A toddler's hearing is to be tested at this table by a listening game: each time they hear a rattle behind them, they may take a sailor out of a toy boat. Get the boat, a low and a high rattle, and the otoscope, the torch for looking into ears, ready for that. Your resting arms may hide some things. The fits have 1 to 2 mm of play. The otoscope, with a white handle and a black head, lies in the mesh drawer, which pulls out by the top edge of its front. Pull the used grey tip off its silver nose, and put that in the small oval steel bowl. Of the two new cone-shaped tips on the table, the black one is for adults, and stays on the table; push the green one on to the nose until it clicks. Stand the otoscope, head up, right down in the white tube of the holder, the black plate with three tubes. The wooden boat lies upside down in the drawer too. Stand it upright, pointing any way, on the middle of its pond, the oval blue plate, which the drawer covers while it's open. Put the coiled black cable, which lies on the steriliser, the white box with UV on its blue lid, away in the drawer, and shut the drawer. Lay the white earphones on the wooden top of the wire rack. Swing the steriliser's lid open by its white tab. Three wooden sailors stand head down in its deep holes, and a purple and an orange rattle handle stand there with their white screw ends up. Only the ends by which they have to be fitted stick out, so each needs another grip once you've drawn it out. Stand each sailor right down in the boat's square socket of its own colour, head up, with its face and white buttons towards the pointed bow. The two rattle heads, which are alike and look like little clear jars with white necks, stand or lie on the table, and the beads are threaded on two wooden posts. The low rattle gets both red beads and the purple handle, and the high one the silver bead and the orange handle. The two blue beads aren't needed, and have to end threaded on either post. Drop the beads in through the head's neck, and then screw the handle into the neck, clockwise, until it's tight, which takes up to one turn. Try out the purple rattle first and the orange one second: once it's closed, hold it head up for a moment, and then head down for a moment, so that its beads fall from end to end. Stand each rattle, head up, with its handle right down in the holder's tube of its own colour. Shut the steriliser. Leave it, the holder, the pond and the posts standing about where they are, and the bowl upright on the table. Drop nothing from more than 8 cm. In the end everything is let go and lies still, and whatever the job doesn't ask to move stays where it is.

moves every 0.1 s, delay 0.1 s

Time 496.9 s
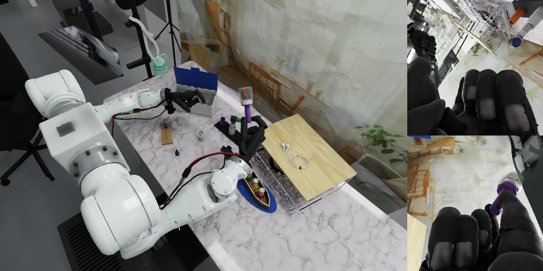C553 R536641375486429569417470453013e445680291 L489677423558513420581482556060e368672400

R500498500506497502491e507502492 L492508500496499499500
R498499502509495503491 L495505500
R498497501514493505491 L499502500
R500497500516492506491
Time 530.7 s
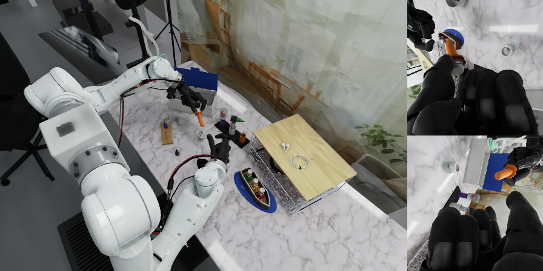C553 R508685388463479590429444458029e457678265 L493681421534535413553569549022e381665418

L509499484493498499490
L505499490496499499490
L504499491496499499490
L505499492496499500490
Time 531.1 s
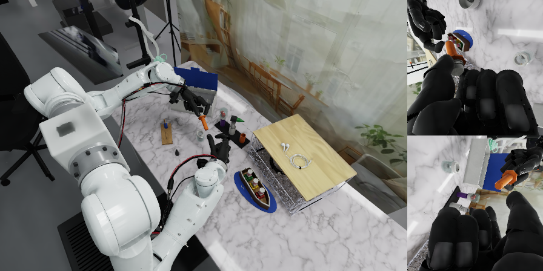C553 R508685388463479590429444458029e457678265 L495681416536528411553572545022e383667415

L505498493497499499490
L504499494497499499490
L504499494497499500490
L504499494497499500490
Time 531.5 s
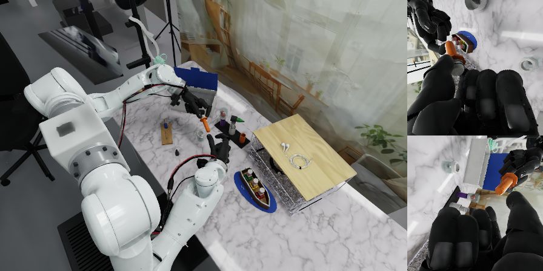C553 R508685388463479590429444458029e457678265 L497681413538523410553574541022e384669413

L504499494497499499490
L502499496
hold
hold
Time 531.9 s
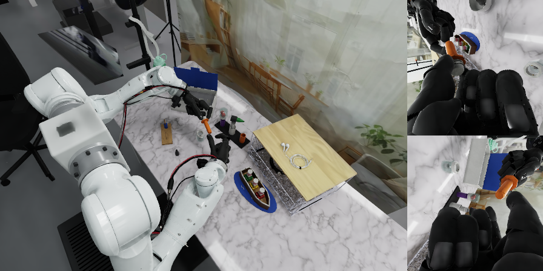C553 R508685388463479590429444458029e457678265 L498681411538521410553575540022e384670411

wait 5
R497500508501501500500
R494499514502502501500
R492500515
R495501510
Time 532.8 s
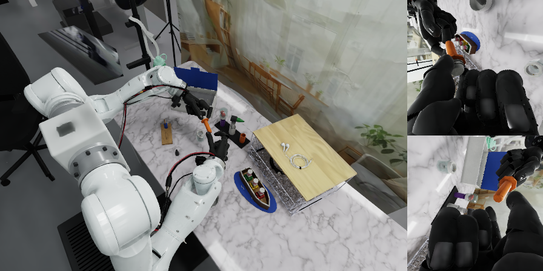C553 R506684392464477591429444458030e456678267 L498681411539521410553575540022e384670411

R497500508500501500500
R497500507
R496500507
R497500507
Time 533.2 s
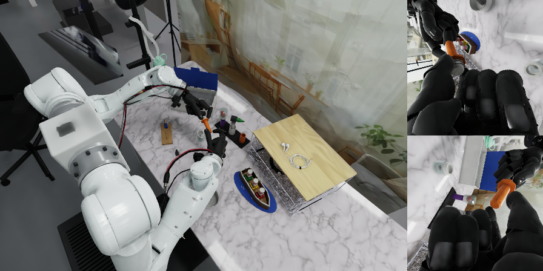C553 R505684395465477591429444458030e455679270 L498681411539521410553575540022e384670411

R497500507
R497500507
R498501505
R499501502
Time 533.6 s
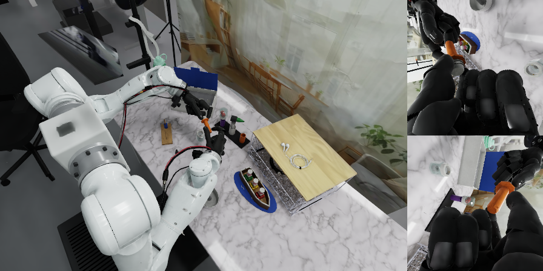C553 R504683397465476591429444458030e455679272 L498681411539521410553575540022e384670411

hold
hold
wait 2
R500501500500500500469
R500501500500500500469
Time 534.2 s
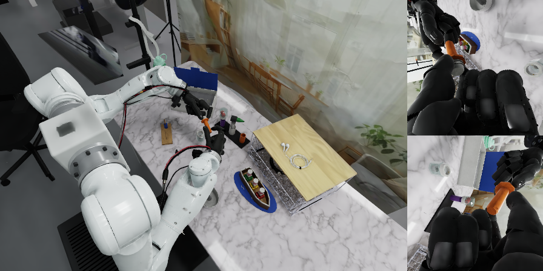C553 R504683397465477591429444458022e455679272 L498681411538521410553575540022e384670411

R500501500500500500491
R500501500500500500491
R500501500500500500491
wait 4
L500500501500500500523
L500500501500500500523
L500500500500500500514
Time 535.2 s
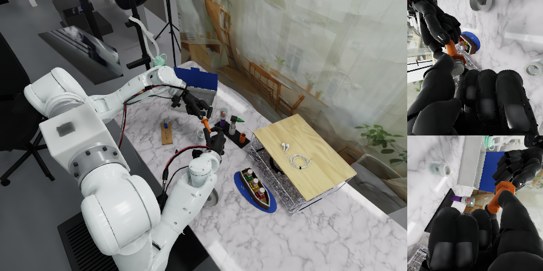C553 R504684397465477591429444458014e455680272 L498681411539521410553575540035e384670411

hold
hold
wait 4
R502497499497498497491 L495499511501501499500
R504495498495496493491 L489498522502502499500
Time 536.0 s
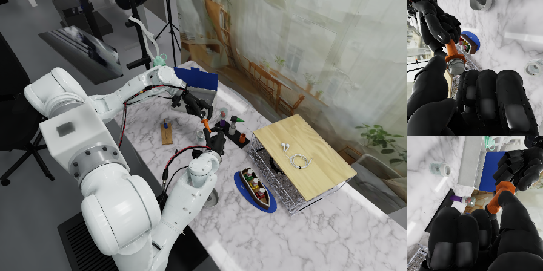C553 R504684397464479591428444459014e457679271 L498681412538520410554574539037e383670411

R506490498493493489491 L486511512508504497500
R507489498491492487491 L486523493514506494500
R506490499495495491491 L490519487508504497500
R505491500495495492491 L489520486507505497500
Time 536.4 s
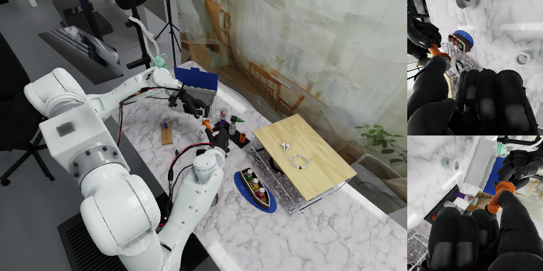C553 R506681396454494589424451457014e467678270 L493686413534530411560566545037e378669411

R504493498491493490491 L489525484512507494500
R505491499494495491491 L489523485509505497500
R506490499494494490491 L490524488509506496500
R506491498491492488491 L491529492513509492500
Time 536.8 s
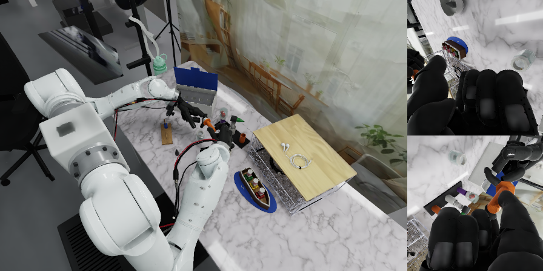C553 R508679395447510584422456456014e477676270 L490694408529542414570552549037e372670408

R509487498490492485491 L492536498512511491500
R508487498490491485491 L495537507511511491500
R507488499491492487491 L499534518509509492500
R507489499492493488491 L503529524506509492500
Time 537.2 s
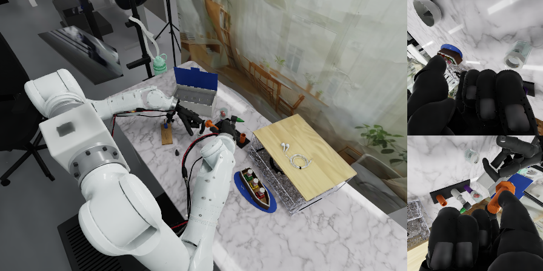C553 R511675394442532575419466452014e490671270 L489707410522553418584533544037e371669408

R505492499494494491491 L505522525505507493500
R505492499494495491491 L507521525505507493500
R505493499493494490491 L509521526505509491500
R505492499493494490491 L509521527504507492500
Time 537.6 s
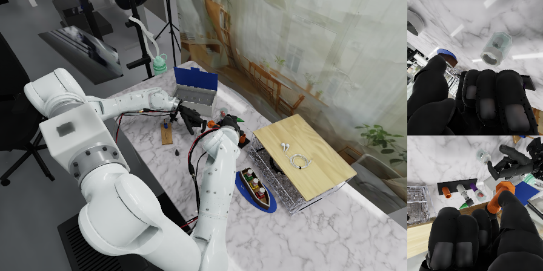C553 R513672393441547566419472448014e500666272 L490716420519557420592518535037e379669411

R507491498492493489491 L508519526504507493500
R508490498490492487491 L508520526504507493500
R509488498490492485491 L506511517502503496500
R508488498490491485491 L504502505
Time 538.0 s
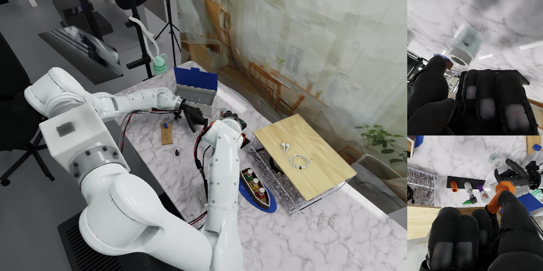C553 R516669392445566552421479443014e509659276 L493723430517560422596509528037e390668415

R508489498489491486491 Le499494507
R509489498489492486491 Le499494509
R509488498490492486491 L498502501
R509489498490492486491 L499501501
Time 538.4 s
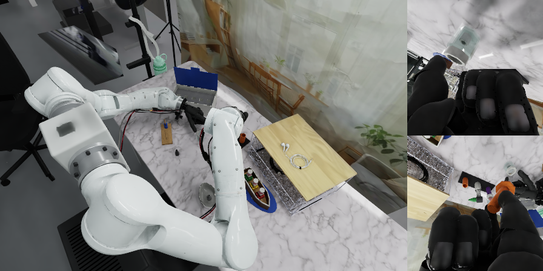C553 R518665391454581536424485436014e516651280 L493723429517560422596508527037e391666417

R509489498490492485491
R508489498490491486491
R507489498490490486491 Le499494508
R508490498491491486491 Le499493509
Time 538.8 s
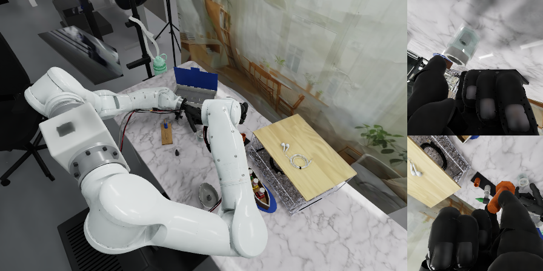C553 R522661389471594516432491428014e521643285 L494723429518559421596508528037e390666417

R506491497492490486491 L498501502
R506491497492489486491e510479502
R506492496493488487491e509479498
R506492496494487487491
